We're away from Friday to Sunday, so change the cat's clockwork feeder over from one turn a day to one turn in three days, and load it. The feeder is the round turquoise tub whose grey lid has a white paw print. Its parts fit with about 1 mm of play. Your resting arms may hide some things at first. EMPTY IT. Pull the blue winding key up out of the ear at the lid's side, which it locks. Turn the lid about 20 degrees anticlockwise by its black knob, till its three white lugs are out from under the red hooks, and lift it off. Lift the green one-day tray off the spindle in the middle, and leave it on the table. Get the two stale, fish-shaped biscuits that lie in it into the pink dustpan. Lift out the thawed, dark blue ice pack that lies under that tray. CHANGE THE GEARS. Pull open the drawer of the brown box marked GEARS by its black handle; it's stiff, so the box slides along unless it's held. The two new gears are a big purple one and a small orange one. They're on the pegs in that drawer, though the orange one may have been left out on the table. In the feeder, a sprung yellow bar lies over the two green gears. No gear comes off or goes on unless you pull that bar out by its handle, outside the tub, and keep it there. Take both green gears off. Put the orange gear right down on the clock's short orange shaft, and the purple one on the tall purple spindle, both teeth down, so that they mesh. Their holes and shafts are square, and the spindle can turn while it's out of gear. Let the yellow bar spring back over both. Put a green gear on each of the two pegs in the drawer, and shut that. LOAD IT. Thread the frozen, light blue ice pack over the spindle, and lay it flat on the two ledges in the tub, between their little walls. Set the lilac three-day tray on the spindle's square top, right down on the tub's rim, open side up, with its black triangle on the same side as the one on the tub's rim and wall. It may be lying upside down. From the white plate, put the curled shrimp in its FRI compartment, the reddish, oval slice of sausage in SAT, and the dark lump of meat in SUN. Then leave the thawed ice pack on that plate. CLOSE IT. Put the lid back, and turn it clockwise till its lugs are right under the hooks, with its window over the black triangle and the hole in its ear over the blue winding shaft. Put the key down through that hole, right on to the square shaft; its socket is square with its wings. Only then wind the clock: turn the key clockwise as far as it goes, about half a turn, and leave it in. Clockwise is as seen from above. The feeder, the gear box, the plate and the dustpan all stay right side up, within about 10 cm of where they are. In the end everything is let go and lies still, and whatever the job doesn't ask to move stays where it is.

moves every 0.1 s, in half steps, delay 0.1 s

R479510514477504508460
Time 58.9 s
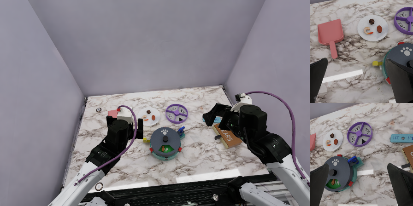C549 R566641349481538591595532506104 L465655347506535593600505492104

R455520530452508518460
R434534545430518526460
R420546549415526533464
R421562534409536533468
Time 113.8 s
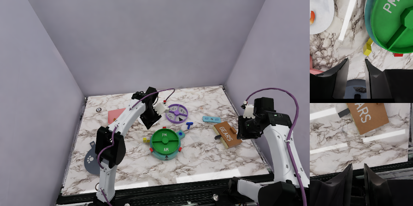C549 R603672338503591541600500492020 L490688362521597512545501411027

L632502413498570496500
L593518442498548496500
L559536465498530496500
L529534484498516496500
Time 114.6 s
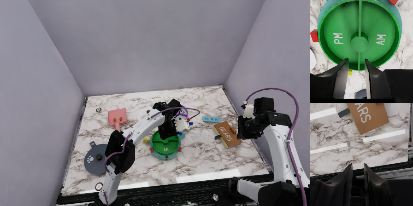C549 R603672338503591541600500492020 L510692349523597503508501400027

L510504497496502496500
L508504497
L506504497
L504502498
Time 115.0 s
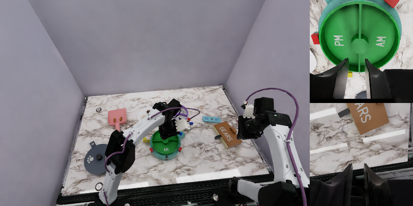C549 R603672338503591541600500492020 L511693349524597502508500400027

hold
hold
L502496502
L500496502
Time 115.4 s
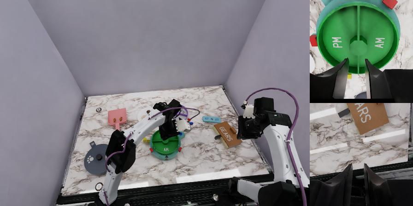C549 R603672338503591541600500492020 L511693348525597501507499400027

L500496502
L500496502
hold
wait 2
L496502498
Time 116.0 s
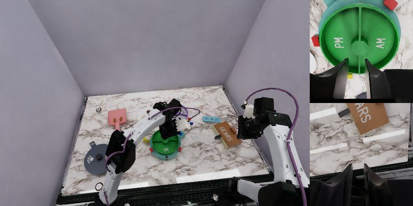C549 R603672338503591541600500492020 L512693349526597502507500400027

L496502498
L502516496502502500528
L506530497502504500528
L504538496502504500521
L506538497
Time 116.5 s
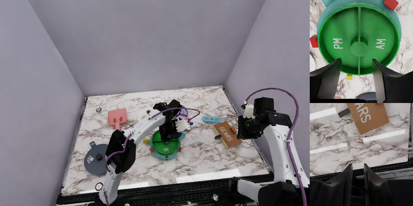C549 R603672338503591541600500492020 L512695348525597501507499400054

L510534499
L510532501
L510530499
L508528499
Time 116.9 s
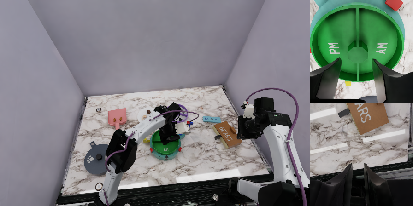C549 R603672338503591541600500492020 L511700348525597500507499400054

L506520497
L508512499
L508504499
L508500499
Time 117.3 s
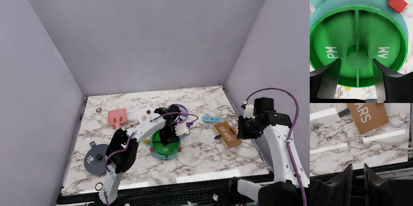C549 R603672338503591541600500492020 L511703348525597501507499400054

L506500497
L504500494
L504500496
L502496498
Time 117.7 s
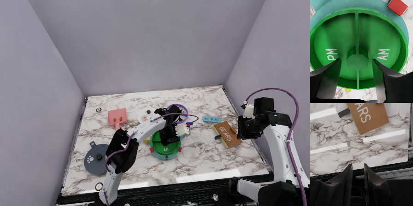C549 R603672338503591541600500492020 L512704348525597501506499400054

L502492502
L500490504
L498490502
L498490502
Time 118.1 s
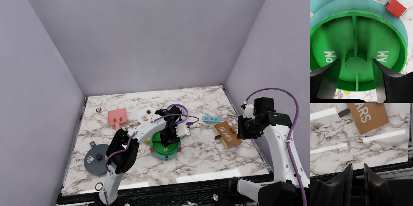C549 R603672338503591541600500492020 L512704348525597501505500400054

L498490502
L498492502
L498496502
hold
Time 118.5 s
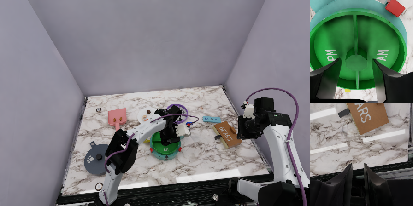C549 R603672338503591541600500492020 L512703348526597502505501400054

hold
hold
L498502500498500502468
L500502500498500502468
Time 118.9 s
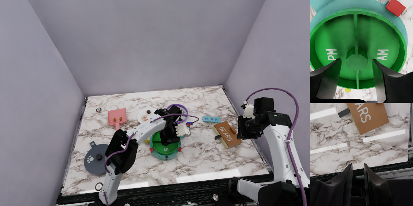C549 R603672338503591541600500492020 L512703348526597502506501400051

L500500500498500502476
L500500500498500502488
L500500500498500502487
L500500500498500502487
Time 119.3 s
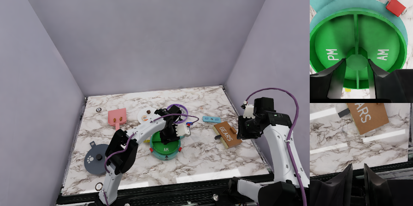C549 R603672338503591541600500492020 L512703348526597502505501400036

hold
L500506500
L500508500
L500510500
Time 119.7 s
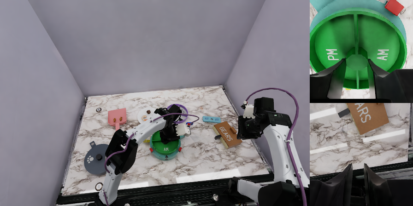C549 R603672338503591541600500492020 L512702348525597502505501400036

L500508500
L500506500
hold
hold
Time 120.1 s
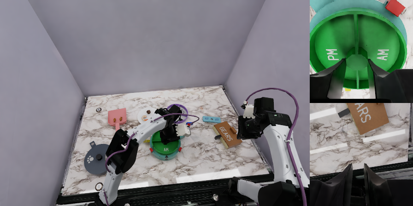C549 R603672338503591541600500492020 L512703348525597501505500400036

hold
L498486500
L498470500
L498454500
L496442498
L487420491500504500490
L477402482500506500490
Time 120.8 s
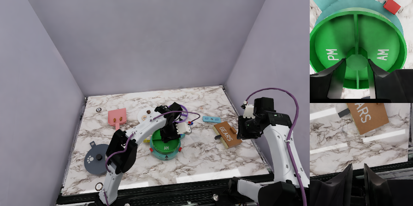C549 R603672338503591541600500492020 L513697348525597502505500400036

L453374466500512500490
L430348450500518498490
L394354423500526498490
L366366404502530496490
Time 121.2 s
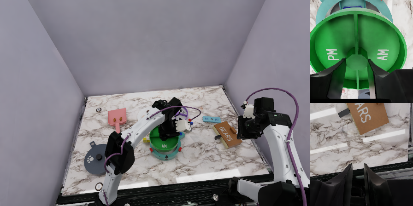C549 R603672338503591541600500492020 L509684345523597499499500400036

L347426391501534494490
L343488382496538496490
L370554399494538496490
L402590424499536494490
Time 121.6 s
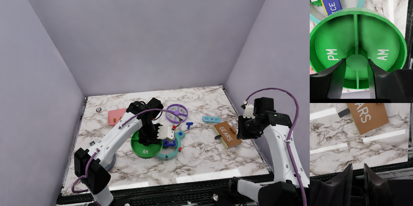C549 R603672338503591541600500492020 L485673329522598496485500401036

L438608455503532490490
L460612475507528487490
L479610492509524485490
L490608499511518483490
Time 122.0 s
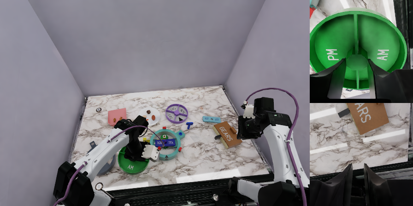C549 R603672338503591541600500492020 L470691318518598488471494404036

L499598506511514483490
L503586508511510483490
L509564513511506485490
L513550513509504487490
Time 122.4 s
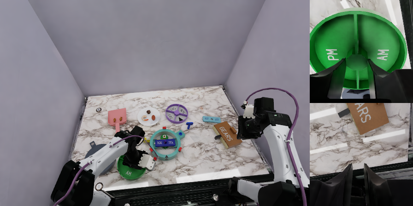C549 R603672338503591541600500492020 L467706316519597488464495407036

L513544511507502489490
L511546507503500490490
L508538501499500492490
L508524499499498492490
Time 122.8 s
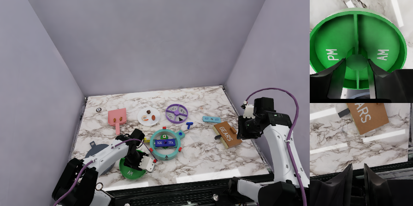C549 R603672338503591541600500492020 L468713317521597491462500407036

L506512499499498492490
L506506495499498492490
L503506490497498492490
L503506488497498494490
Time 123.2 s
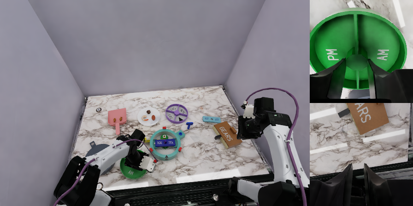C549 R603672338503591541600500492020 L468714318522597492462501407036

L501506490497498494490
L502500496
hold
hold
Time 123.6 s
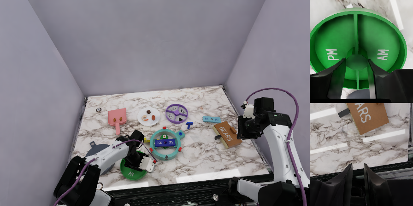C549 R603672338503591541600500492020 L468715317524597491463500407036

hold
hold
hold
hold
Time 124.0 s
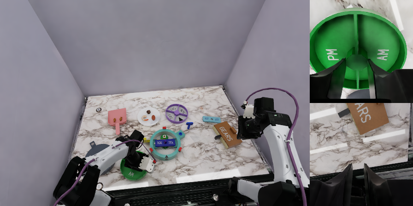C549 R603672338503591541600500492020 L469715317525596491463501407036

hold
L500498500500500502525
L500500500500500502525
L500500500500500502522
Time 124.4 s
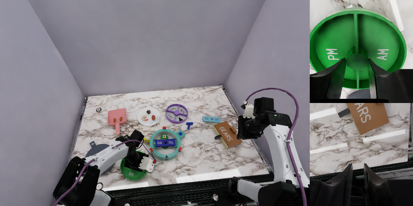C549 R603672338503591541600500492020 L469715317525596491463501407048

hold
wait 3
L498478502
L498456502
L503432506500498500500
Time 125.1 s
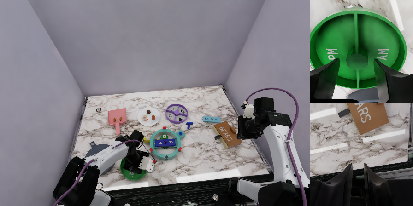C549 R603672338503591541600500492020 L469714317525596491463501407060

L511418509502496500500
L536408523500488502500
L561404533496478502500
L598412554494468503500
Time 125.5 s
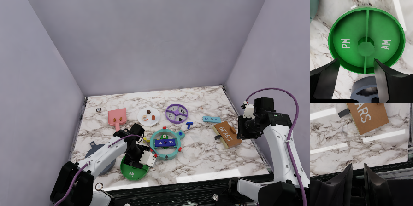C549 R603672338503591541600500492020 L472701321527596495465505407060

L619432570490458505500
L632464581487448507500
L637484588487442507500
L628508583491444507500
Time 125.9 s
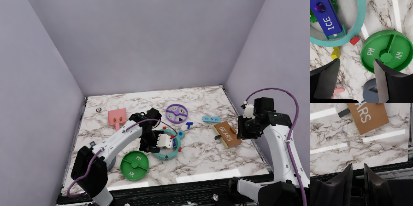C549 R603672338503591541600500492020 L493689335529596498478504402060

L620526578493448507500
L580548551493460507500
L547560532495470508500
L515548511498482506500
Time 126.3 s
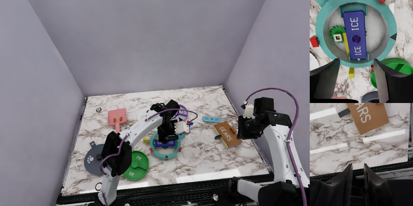C549 R603672338503591541600500492020 L511693346528596500498500400060

L509526511502488502500
L509516509504492502500
L507514507504494502500
L505514506
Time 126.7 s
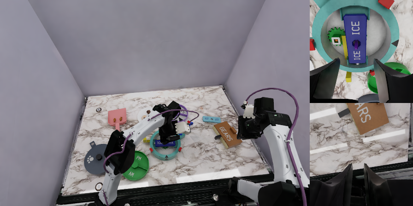C549 R603672338503591541600500492020 L511695347526596500504499400060

L507514507
L506514504
L504514502
L500512500
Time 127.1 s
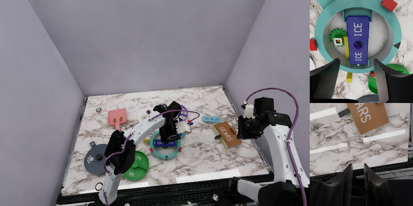C549 R603672338503591541600500492020 L512696348526597502505501400060

L500506500
hold
hold
hold
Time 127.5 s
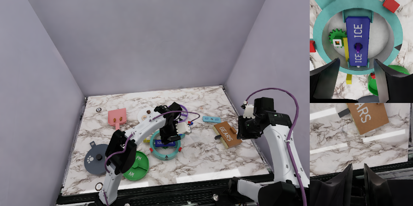C549 R603672338503591541600500492020 L512698348525597502506501400060

L502514500
L502530502
L502542500
L502544500
L504536504
L505530506
